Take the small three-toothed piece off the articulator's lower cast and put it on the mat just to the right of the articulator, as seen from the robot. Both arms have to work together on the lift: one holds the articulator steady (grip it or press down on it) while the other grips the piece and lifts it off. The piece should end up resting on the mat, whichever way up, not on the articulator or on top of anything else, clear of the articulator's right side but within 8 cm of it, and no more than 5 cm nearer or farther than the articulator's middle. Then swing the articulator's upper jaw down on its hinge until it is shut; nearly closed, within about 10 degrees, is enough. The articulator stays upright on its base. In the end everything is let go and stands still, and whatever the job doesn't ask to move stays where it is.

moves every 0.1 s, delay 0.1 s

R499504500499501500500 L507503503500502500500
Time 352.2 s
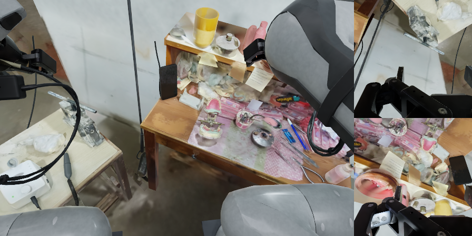C553 R563586364495587549401502485087e567545213 L425592346494590544401501486087e458543201

R499508500497503501500 L515506505501503500500
R498513501495504501500 L526511509502507499500
R498513502495505501500 L530514511503510499500
R498513501495505501500 L532515511503512498500
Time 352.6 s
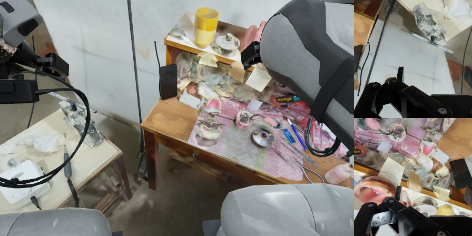C553 R562590364496589545401501489087e566543215 L432595349498589545400501494087e455543201

R498512500495505501500 L530515511503513498500
R498511501496504501500 L526513510503511498500
R498512502496504501495 L526514511503511498495
R497514502496505501495 L528515511503512499495
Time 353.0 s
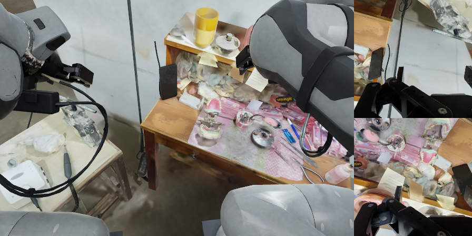C553 R561596364497592538400498497086e564538219 L446601354509587549401502514086e446541203

R497515502496504501500 L527515511502511498500
R497516502496504501494 L527515511503511499494
R497518502495504501494 L528516511503513499494
R497518502496504501495 L527516510503512498495
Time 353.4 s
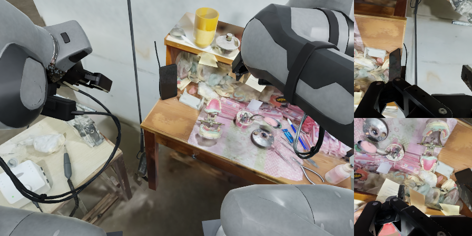C553 R560602365498595532400497502078e563535223 L456607357517585549404502529078e439538208

R496518503496505501493 L527516511502511498493
R497519502496505501493 L527516511503512498493
R496518503496504501493 L527517510503512498493
R496518504496504501494 L526517511503512498494
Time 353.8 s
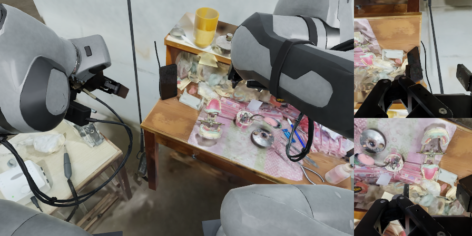C553 R558611365499597526401496510069e561530230 L469615362529582548412503548069e429531221

R496519502496504501494 L527517511503512499494
R496519503496504501500 L526517511502511498500
R497519503496504501494 L525518511502511498494
R497519503496505501494 L525518512503512498494
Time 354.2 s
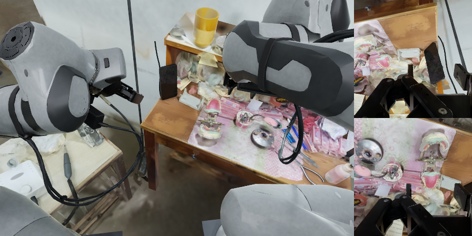C553 R557618366499598520401495515062e561526236 L479621365538581546421502561062e423526235

R496518503496505501495 L525517511503512498500
R496518504496504501494 L526518511503512499494
R496518504496504501494 L525519511503512499494
R496518504496504501500 L524520511502511498495
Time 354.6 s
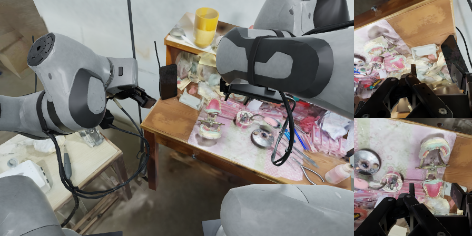C553 R555627367498599513403495523050e560522245 L491630370548578541435500576050e416525257

R496518503496504501494 L524520511502511498494
R497518503495505501494 L524520512503512499494
R497518503496504501495 L523520511503511499494
R497517504496504501493 L523521511503511499493
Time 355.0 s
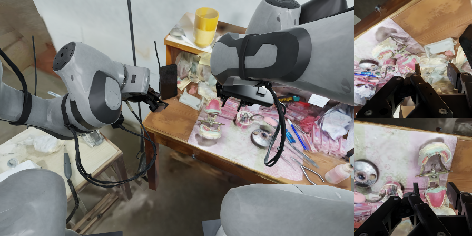C553 R554634367498600507404496529044e559519254 L501637373555576535448498585044e413527275

R496517503496505502493 L523522510503512498493
R497515503496504501493 L522522510502511498495
R498515503496504501494 L522522510503512498494
R498515502495505501494 L522523510504513499494
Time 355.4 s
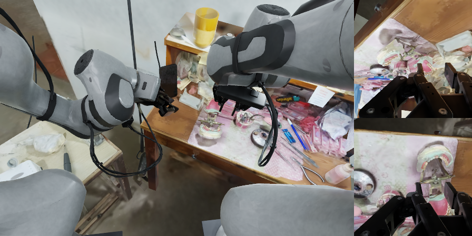C553 R553641368496600501406496535036e559517263 L510646377562574528463496593036e411535293

R498513502496504501500 L520521508502511498500
R498513503495504501495 L520522509502513499495
R497513502495505502495 L519522508503515499495
R498511502496504501500 L514517507502510499500
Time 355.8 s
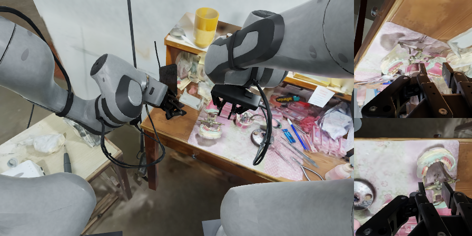C553 R552647368495600494409497541027e559516271 L519655379567572518482492598028e410544307

R499509502497504501500 L511515505503509499500
R499507500496504501500 L509514503503511499500
R499508501496503501500 L511515505502511499500
R500507502497503501500 L509512505502509499500
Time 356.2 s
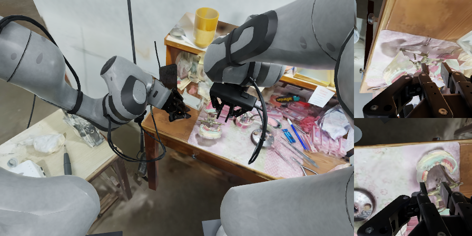C553 R551651368493599488412499547025e559516279 L525662381571570509500488599025e410552315

R500505501497503501500 L506509503501507500500
R500504500497502501500 L505507502501505499500
R499503501 L504507503501505499500
R499503501499502500500 L503505501501503499500
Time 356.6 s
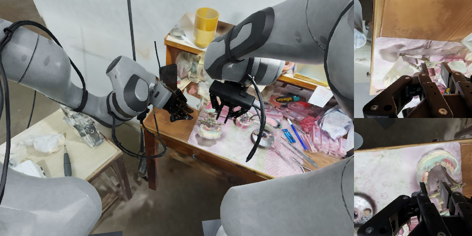C553 R552653368491599485413500549025e559516282 L527665382572569504507486599025e410557319

R500503500 L503505502501503500500
R500504501499501501500 L504506501501504500500
R499504501498501501500 L504507501501504500500
R500503501 L502504502
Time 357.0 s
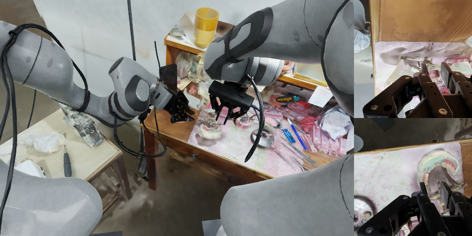C553 R551654368491598484414500551025e559517284 L529667382573569501513485598025e410560321

hold
hold
hold
L504503501
R501500499 L508506501
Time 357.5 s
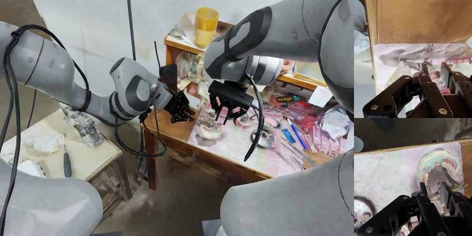C553 R551655368490598483414500551025e559517285 L529668382573569501514485598025e411561322

R501501499500501500500 L512509501
L511508501500501500500
R501501500 L508507501
L503504502
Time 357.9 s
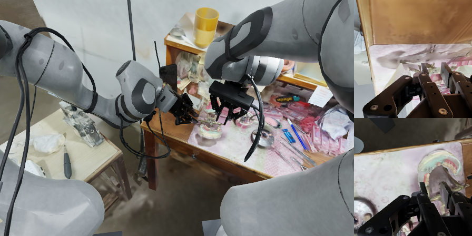C553 R552655368490598483415500552025e559517285 L533671382573569500515484598025e413563325

L503504501
R500501500 L504504501
R501501499 L506505501
L505504501
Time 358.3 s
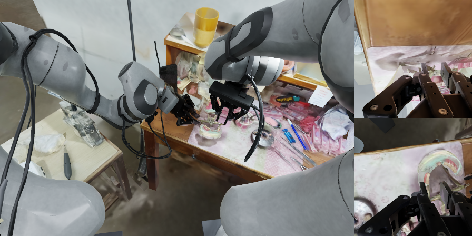C553 R552655368490598483415500552025e559517285 L535673382573569500515485598025e414564326

R501501500501501500500 L504503501
L503503501
L502502501500500500474
L501501501500500500474
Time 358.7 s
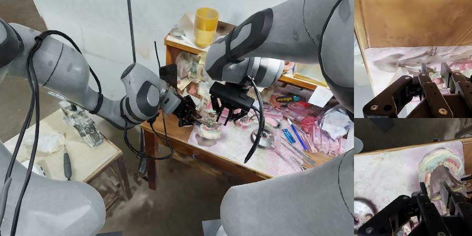C553 R552655368490598484415500553025e559517285 L536674382573569500515485598024e415565327

L500500501500500500478
L500501500500500500487
L500501500500500500492
L500501500500500500492
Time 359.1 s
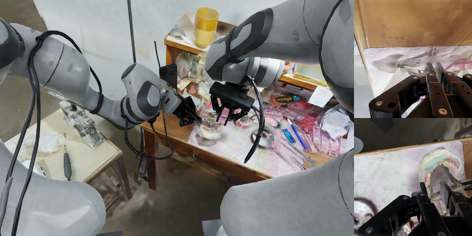C553 R552655368490598484415500553025e559517285 L536674382573569500515484598008e416565327

L500501500500500500492
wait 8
R499506499
R498512498
R499511498
R500510500
R500508500
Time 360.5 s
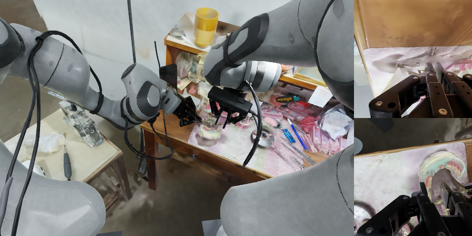C553 R552659367490598484415500553025e559517287 L536674382573569500515484598008e416565327

R499510499
R499507500
R499505500
R500506500499499500500
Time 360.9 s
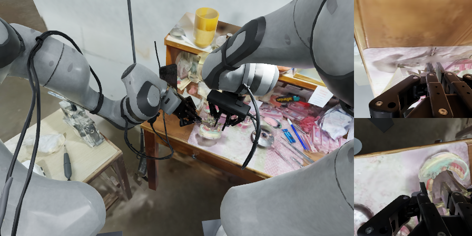C553 R551662367490598484415500553025e559517289 L536674382573569500515484598008e416565327

R500508499
R500507500
R500505501
R500503500500500500474
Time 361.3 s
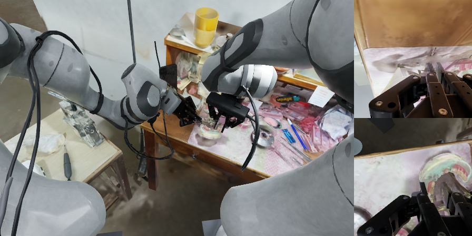C553 R551664366490598483415501553025e559518291 L536674382573569500515484598008e416565327

R500502500500500500474
R500501500500500500478
R500500501500500500488
R500500501499500500493
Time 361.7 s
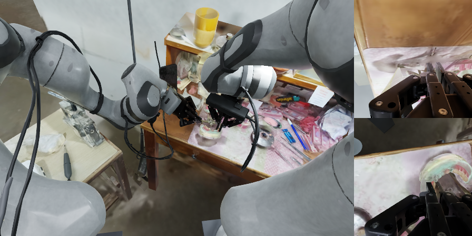C553 R551665366490598484415500553006e559518292 L536674382573569500515484598008e416565327

R500500501499500500493
R500501501500500500493
hold
hold
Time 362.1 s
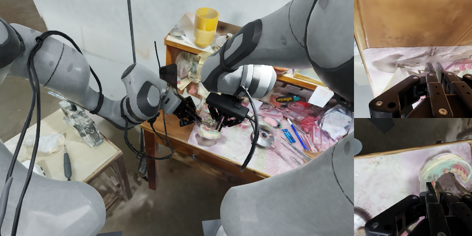C553 R551664366490598484415501553006e559518292 L536674382573569500515484598008e416565327

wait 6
R500497500
R501494501
R502489502
R503485503
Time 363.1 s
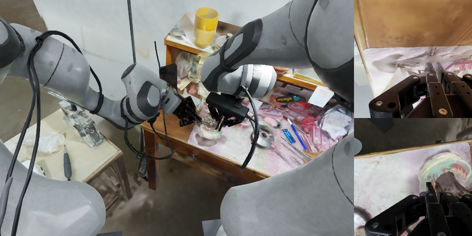C553 R551664367490598484415500553006e559518291 L536674382573569500515484598008e416565327

R509485502
R515486502
R523491501502499499493
R527495501503499498493
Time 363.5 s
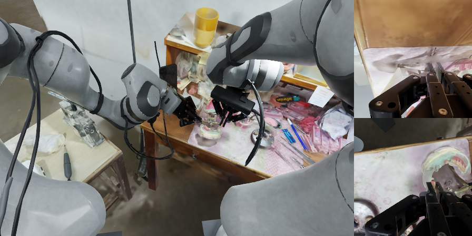C553 R556658368491598485415500552006e560517288 L536674382573569500515484598008e416565327

R530506504503500498493
R531513508503500498493
R521511508
R513515502502499498493
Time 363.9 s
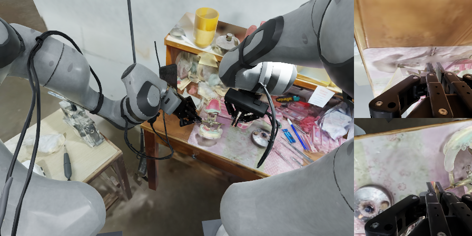C553 R568662370493599488415500553006e562518291 L536674382573569500515484598008e416565327

R509517499502499498493
R510518498
R507515500502500499493
R503511501
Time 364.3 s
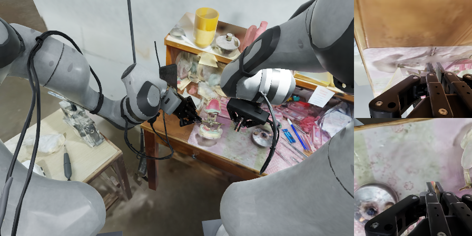C553 R570669370495599490415501552006e563519296 L536674382573569500515484598008e416565327

R502513499
R501508500
R501505502
R501504501
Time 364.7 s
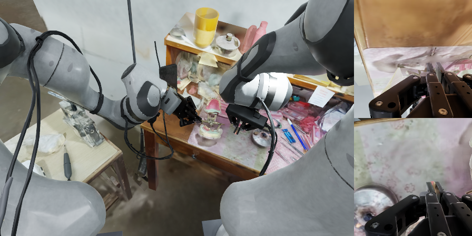C553 R571673370495599491415501552006e563520300 L536674382573569500515484598008e416565327

R501507501
R501506501
R500505501
R500505501
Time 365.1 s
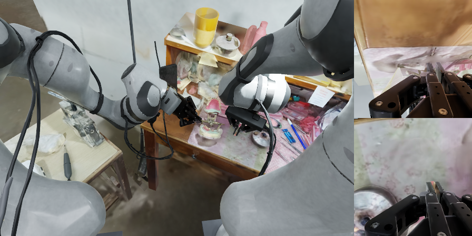C553 R571676370495599491415501552006e563521303 L536674382573569500515484598008e416565327

R500503501
R500501501
hold
hold
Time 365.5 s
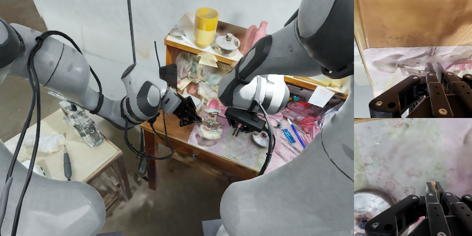C553 R571677370495599491415501552006e564521304 L536674382573569500515484598008e416565327

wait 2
R500500501501500500515
R500500501501500500515
R500500499500500500515
R500500499500500500505
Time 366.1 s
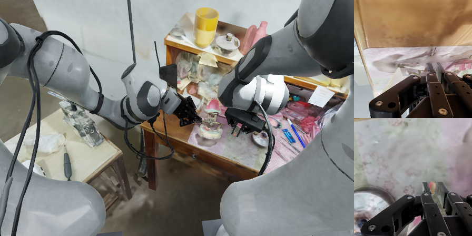C553 R571677370495600492415500552021e564521304 L536674382573569500515484598008e416565327

hold
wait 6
R501493500
R500487500
R500476499500502500500
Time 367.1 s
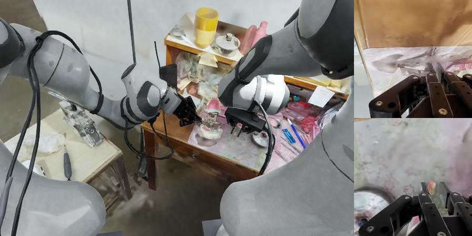C553 R571676370495600493415500552022e563521302 L536674382573569500515484598008e416565327

R500471499500505500500
R497469501502511499500
R494471502503516499500
R486477503503518500514
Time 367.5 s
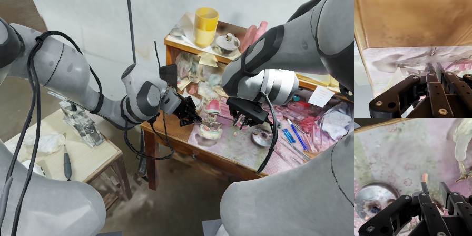C553 R570664371494600496422498563022e562518291 L536674382573569500515484598008e416565327

R481480504503519500514
R476487509504518500523
R476492511504518500513
R478498514504518500523
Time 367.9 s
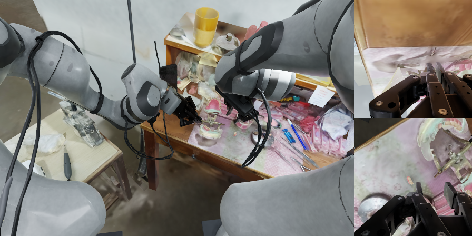C553 R560656375494600504445493584045e560517283 L536674382573569500515484598008e416565327

R479502516503518500514
R481505519503519500524
R483507521504519500516
R489507521504518499517
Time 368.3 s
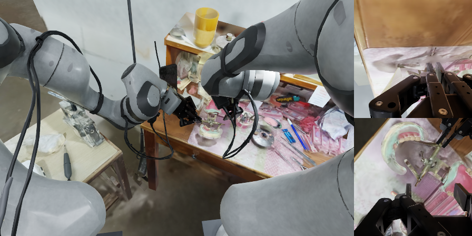C553 R553657381495599510468489594067e558517286 L536674382573569500515484598008e416565327

R493508520504518499508
R497507520503518499507
R499507518503516500500
R500505512502510500500
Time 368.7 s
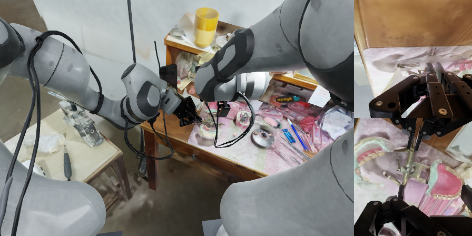C553 R549660389499599517494483598080e558518294 L536674382573569500515484598008e416565327

R501504510502508499500
R502502509502509499500
R502503510502508499500
R502503507501506500500
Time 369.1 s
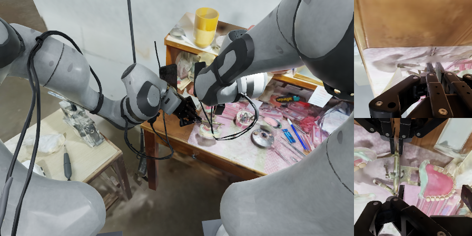C553 R549661393502598520508480598080e559519298 L536674382573569500515484598008e416565327

R501504507501504500500
R501504507500503500500
R502506507500503500500
R501504505
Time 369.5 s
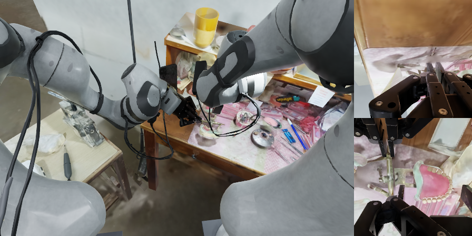C553 R550663396503598520514479597080e559520301 L536674382573569500515484598008e416565327

R500501502
hold
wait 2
R502508500
R502516500
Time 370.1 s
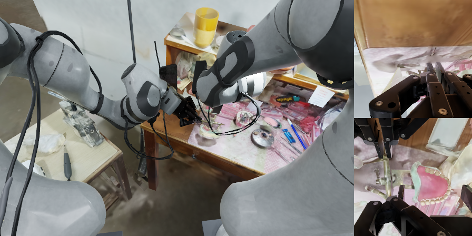C553 R550663396503598521514479597080e559521303 L536674382573569500515484598008e416565327

R501521500
R500519500
R499512497
R498508494
